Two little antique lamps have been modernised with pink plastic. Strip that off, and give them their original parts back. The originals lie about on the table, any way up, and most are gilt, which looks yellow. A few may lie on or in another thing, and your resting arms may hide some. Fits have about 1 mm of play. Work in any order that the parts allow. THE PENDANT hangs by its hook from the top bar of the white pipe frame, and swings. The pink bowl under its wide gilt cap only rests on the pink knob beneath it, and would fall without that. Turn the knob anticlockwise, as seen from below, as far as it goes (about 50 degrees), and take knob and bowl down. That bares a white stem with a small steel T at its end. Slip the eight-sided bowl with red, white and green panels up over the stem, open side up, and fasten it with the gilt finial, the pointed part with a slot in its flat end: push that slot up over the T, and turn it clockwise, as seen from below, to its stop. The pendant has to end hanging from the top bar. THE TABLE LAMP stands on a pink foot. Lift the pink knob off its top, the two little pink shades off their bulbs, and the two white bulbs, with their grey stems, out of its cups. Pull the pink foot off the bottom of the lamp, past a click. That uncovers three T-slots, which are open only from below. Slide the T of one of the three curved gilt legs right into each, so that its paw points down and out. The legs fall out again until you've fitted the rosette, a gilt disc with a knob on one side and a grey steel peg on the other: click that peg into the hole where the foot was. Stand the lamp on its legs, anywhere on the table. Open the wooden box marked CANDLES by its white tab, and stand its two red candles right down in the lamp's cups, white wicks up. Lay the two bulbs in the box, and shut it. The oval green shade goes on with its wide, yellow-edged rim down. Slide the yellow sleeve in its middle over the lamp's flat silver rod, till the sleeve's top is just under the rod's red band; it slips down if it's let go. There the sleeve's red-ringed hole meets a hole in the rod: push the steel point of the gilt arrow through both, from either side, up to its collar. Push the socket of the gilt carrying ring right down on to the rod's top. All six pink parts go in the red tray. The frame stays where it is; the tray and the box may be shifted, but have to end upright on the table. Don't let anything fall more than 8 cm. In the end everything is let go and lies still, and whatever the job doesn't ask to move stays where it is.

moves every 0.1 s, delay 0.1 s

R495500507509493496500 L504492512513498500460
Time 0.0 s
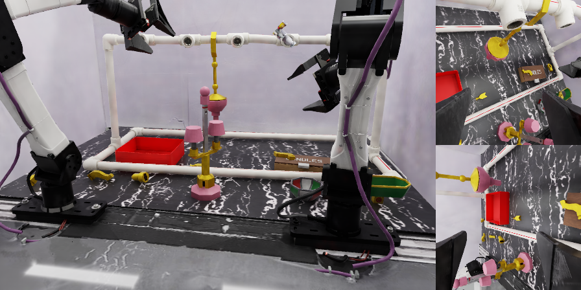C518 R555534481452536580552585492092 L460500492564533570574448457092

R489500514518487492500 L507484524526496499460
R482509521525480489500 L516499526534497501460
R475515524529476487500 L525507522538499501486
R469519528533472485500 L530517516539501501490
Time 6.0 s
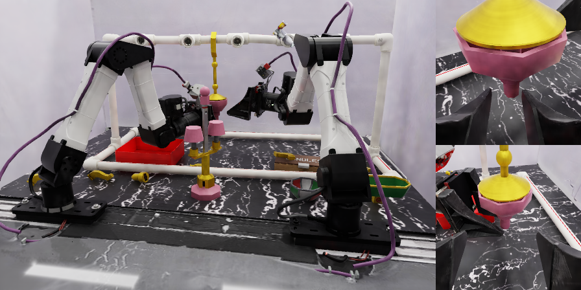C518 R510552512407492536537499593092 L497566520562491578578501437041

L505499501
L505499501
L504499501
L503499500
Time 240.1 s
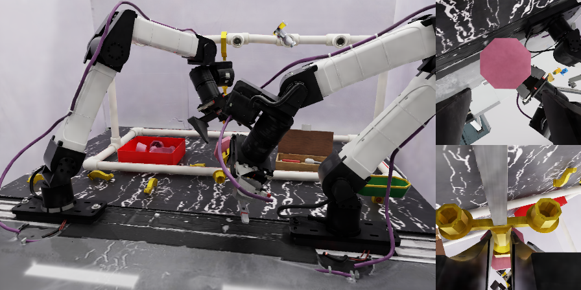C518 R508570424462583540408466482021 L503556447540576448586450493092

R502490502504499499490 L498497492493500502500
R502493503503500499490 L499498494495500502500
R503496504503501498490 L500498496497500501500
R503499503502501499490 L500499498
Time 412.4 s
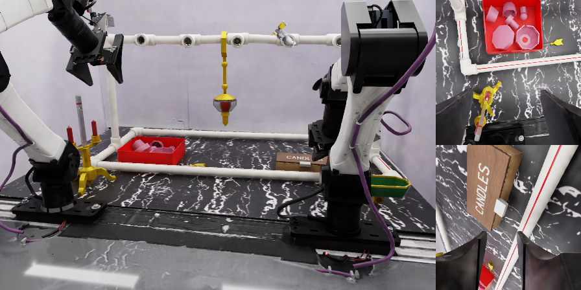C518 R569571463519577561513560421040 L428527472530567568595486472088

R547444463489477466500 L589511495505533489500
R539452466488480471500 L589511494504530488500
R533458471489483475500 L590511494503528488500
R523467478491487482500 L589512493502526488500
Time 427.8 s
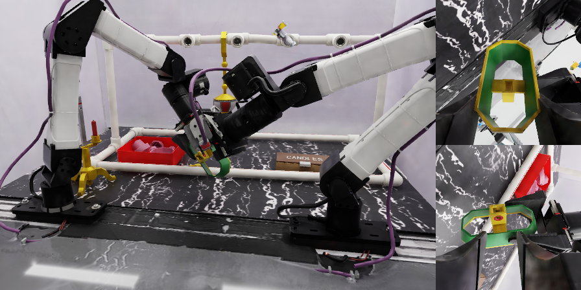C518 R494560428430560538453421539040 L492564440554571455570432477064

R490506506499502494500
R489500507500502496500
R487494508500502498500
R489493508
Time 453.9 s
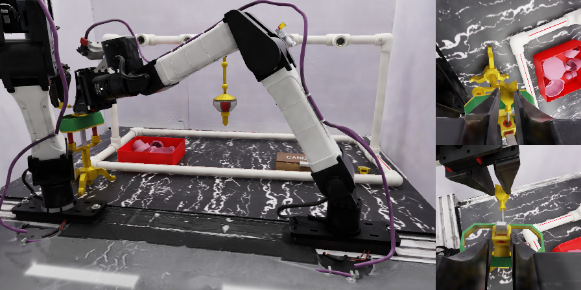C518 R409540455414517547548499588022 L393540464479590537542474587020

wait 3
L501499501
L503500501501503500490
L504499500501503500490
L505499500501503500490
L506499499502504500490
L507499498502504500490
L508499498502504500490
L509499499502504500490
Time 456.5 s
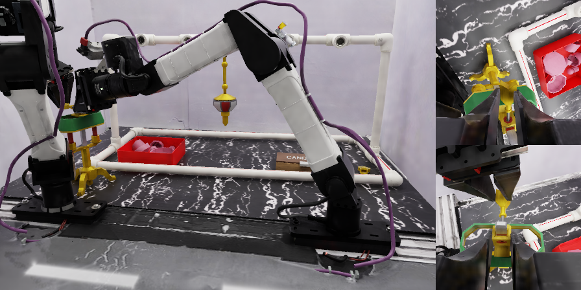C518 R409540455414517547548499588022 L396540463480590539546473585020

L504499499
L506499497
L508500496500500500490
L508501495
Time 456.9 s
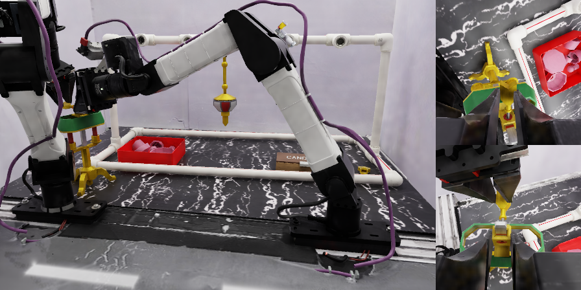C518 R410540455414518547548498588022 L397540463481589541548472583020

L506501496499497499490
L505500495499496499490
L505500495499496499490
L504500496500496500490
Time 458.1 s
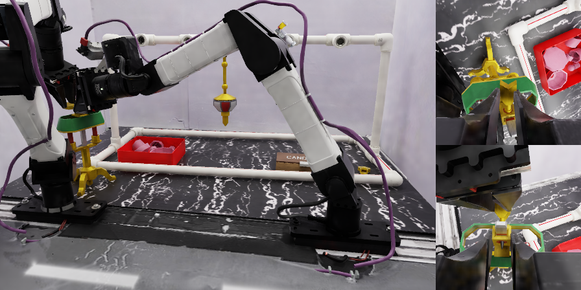C518 R410540455414518547548498588022 L400540461479589540546473585020

L502501499
L502501499
L502501499
L502501499
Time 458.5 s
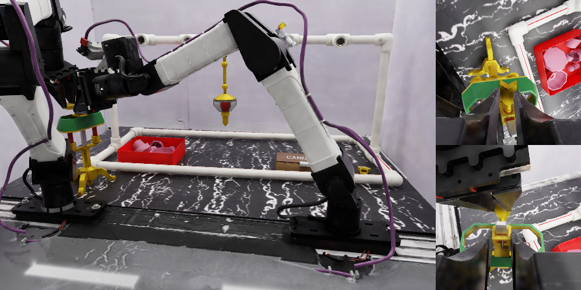C518 R410540455414518547548498588022 L400540461479589540545473585020

L502501499
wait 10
L501500499499500499514
L501500499500500499514
L501500500500500499512
L494498504502499503500
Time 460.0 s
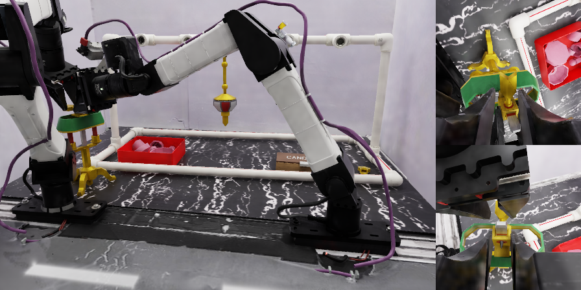C518 R409540455414518547548499588022 L402541460483591538545473585031

L491497506503498505500
L490497506503498505500
L491497506503498505500
L492496505502499504500
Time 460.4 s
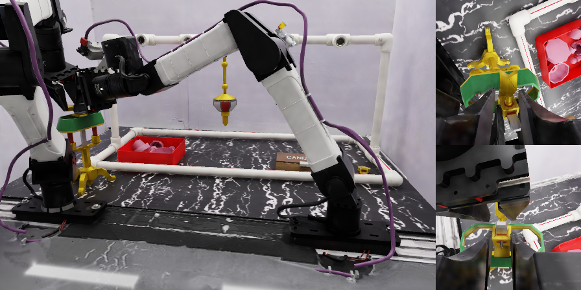C518 R409540455414518547548499588022 L403541460484591538545473585032

L494495503502499503500
R500500500501500500514 L498488498
R500500500501500501514 L502481494
R501499500501500501513 L504474491
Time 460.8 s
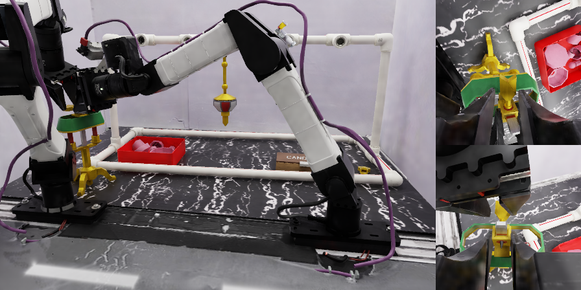C518 R409540455414518547548499588022 L401541460481590538545473585032

R502499499 L505472488
R508501496 L505481489
R513501493 L504490489
R517500491 L503497492497500499500
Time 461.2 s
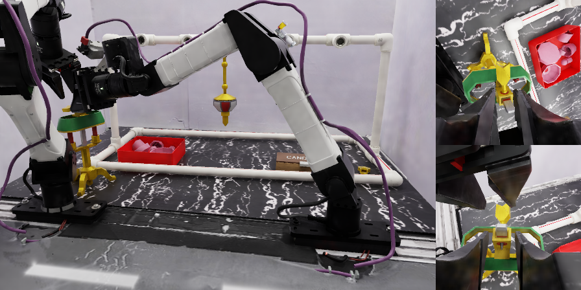C518 R409539455413515547548499588035 L402533459479588542545470584032

R515489492 L502498494
R515486492 L502497496
R513488492 L502497496
R513489491 L501496497
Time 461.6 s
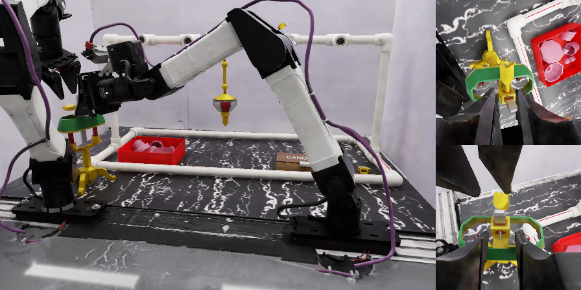C518 R413542454413517547548499588035 L402533458480589540545472585032

R514488491 L501497498
R514488490 L501498499
R512489492
R509489494
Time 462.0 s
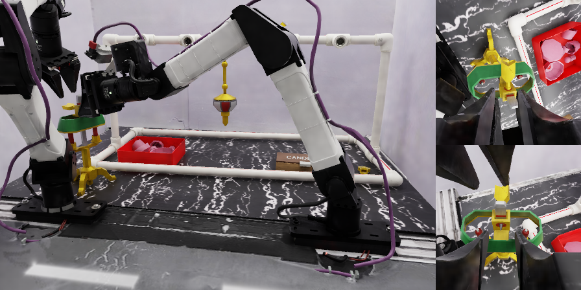C518 R415542453413517547547499588035 L402532457480589540545472585032

R507490495
R506490496
R506490496
R506490496
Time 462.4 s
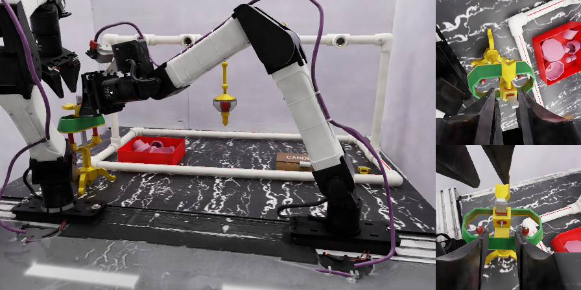C518 R416541452413517547547499588035 L402532457480590540545472585032

R506490496
R504491498
R503496500
R502501502
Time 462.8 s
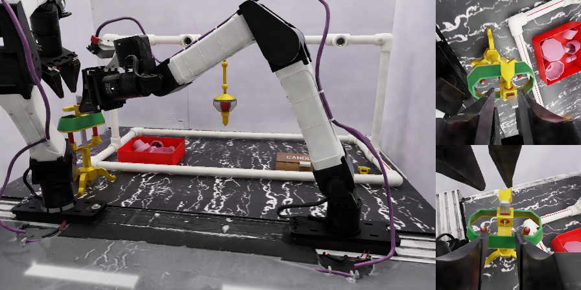C518 R417538451413515546547499588035 L402532457480590540545472585032

R501506502
R501506502
R500505501
R500504501
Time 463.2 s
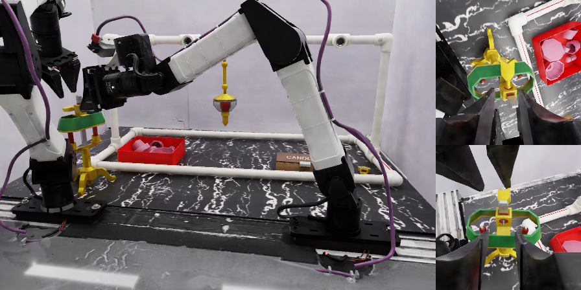C518 R417538451413516547547499588035 L402532457480590540545472585032

R499503501
R499503501
R499503501
R499502501
R499502501
R499502501
R499502501
R499502501
R499502501
R499502501
R499502501
hold
R502497499498500496500
R504493499497500493500
R508474501497501496525
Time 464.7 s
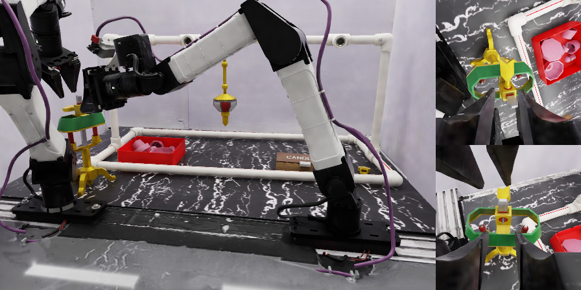C518 R417539451414518547548498588035 L403532457480589540545472585032

R511453503498502501525
R534462507496506501518
R558472509495509500500
R579484514494512499500
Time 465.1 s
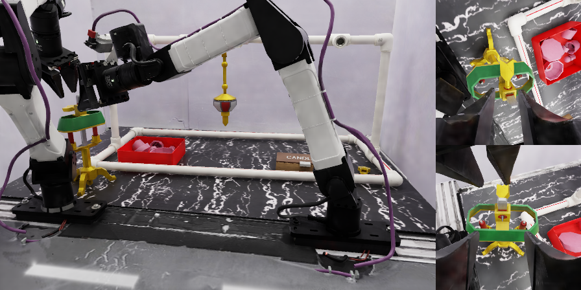C518 R420536451415525547548498588060 L403532457480589540545472585032

R589498518493514498500
R587510518492515497500
R584518516492515496500
R582522513492515496500
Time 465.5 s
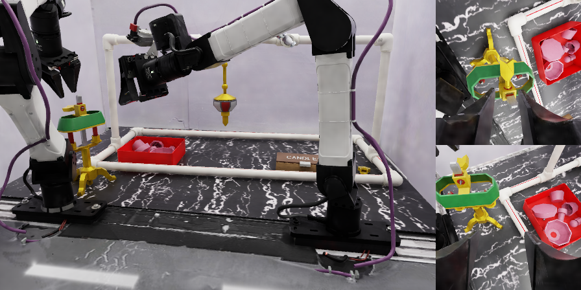C518 R446535456423531556559500581060 L403532457480589540545472585032

R583522513493515496500
R584520512494515497500
R583520512495515497500
R581521509496515498500
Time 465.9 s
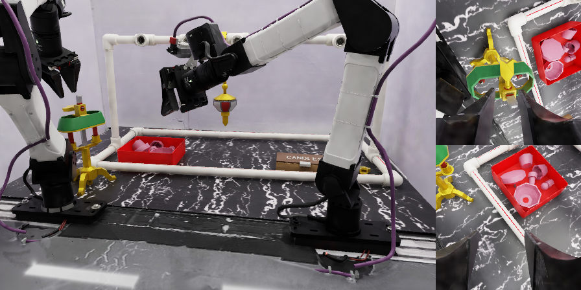C518 R468542460433538564569500573060 L403532457480589540545472585032

R579524507496515497500
R577527505496514497500
R575529504496514497500
R574532504495514497500
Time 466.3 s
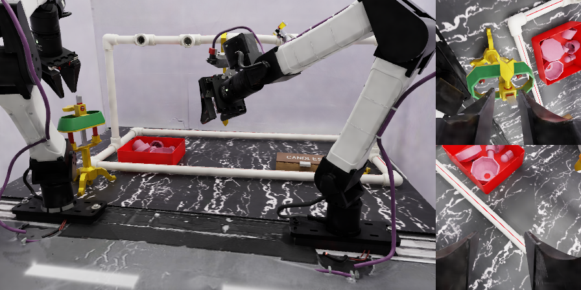C518 R497550465449543575582499557060 L403532457480589540545472585032

R573535503495514496500
R572536503494514496500
R571536501493514496500
R573532501492515496500
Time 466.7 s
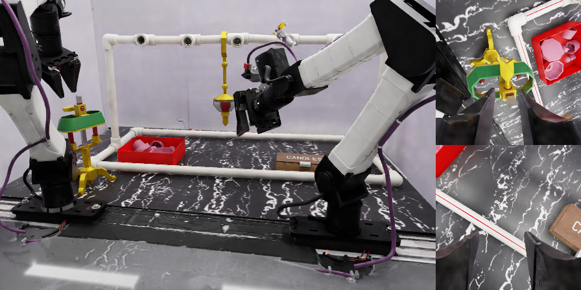C518 R522560468467548581592498539060 L403532457480589540545472585032

R574529500491515496500
R576522498490516496500
R576519496489517496500
R577514495487518497500
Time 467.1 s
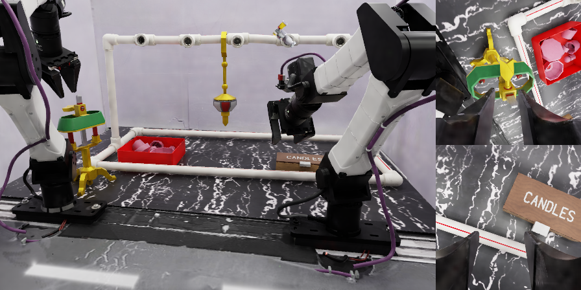C518 R545566470485555582598496520060 L403532457480589540545472585032

R577509497486518498500
R578502503486518498500
R579495508488518498500
R576502512488517498500
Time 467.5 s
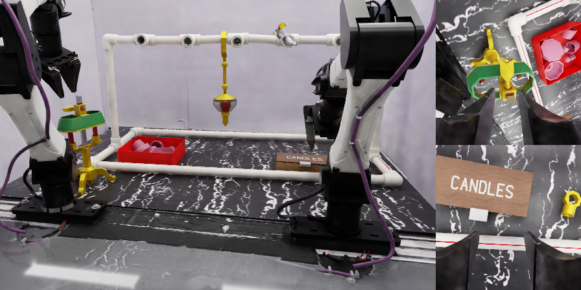C518 R575570470511567573599492491060 L403532457480589540545472585032

R573511514486516499500
R559522515486512500500
R549527514486510501500
R537525510489507500500
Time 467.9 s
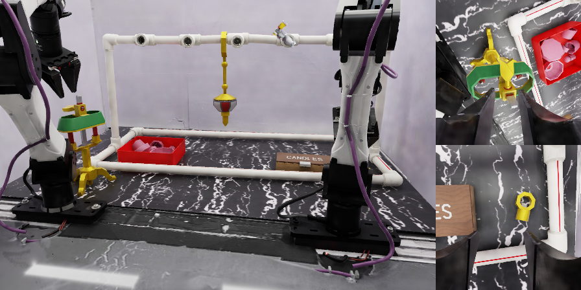C518 R596574475523575562597490477060 L403532457480589540545472585032

R530521508491506500500
R519510504495504500500
R512502502
R506496500
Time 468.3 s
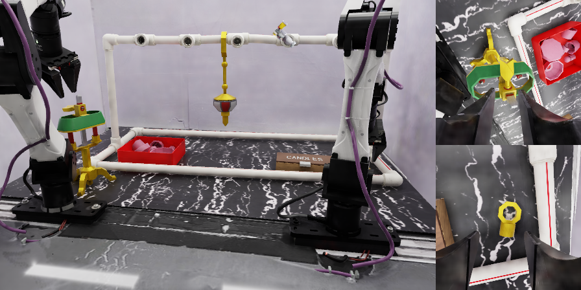C518 R605583478525582551595489472060 L403532457480589540545472585032

R505495500
R505495500
R505495500
R505496500
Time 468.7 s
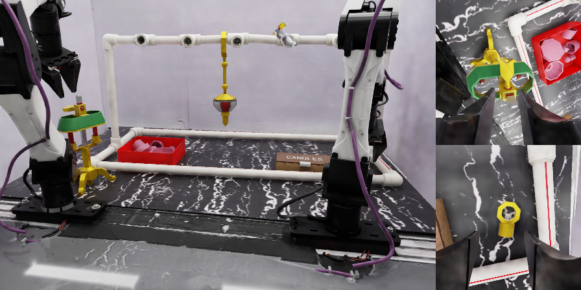C518 R605583478525582551595488471060 L403532457480589540545472585032

R503497500
hold
hold
hold
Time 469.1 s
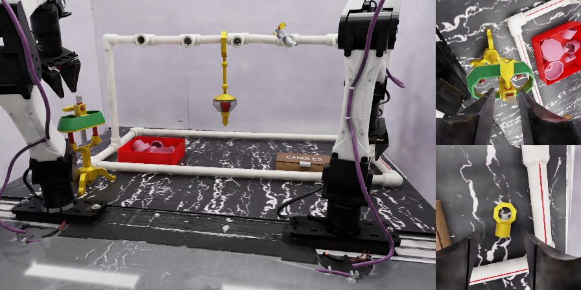C518 R606582478526582551595488471060 L403532457480589540545472585032

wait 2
R503505504499503500500
R505511507498507501500
R504511506498507502500
R503516506497509503500
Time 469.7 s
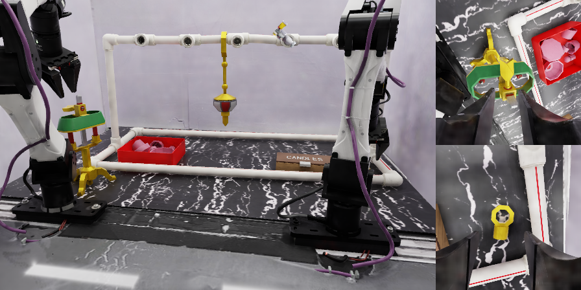C518 R608583479528583549594487469060 L403532457480589540545472585032

R502515505497510503500
R502514507498510503500
R501512505498509503500
R499512502498508503500
